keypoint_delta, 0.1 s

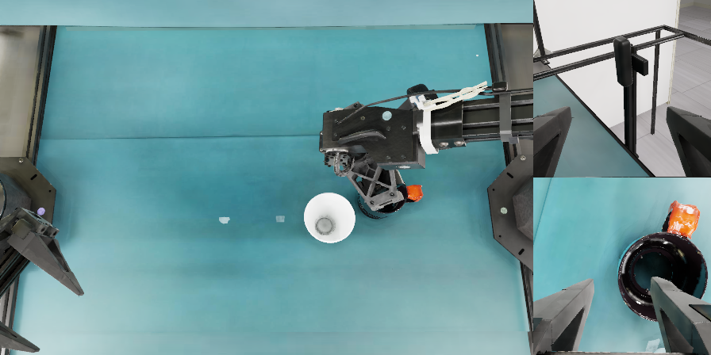R 171 708 223, 44 89 9, 29 -5 -96, 35. L -236 517 -4, 82 4 -57, -57 1 -82, 65. Camera 810, -1 96 28, 100 1 0

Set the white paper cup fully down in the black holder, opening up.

R481471507465520472470508465 L500500500500500500500500500
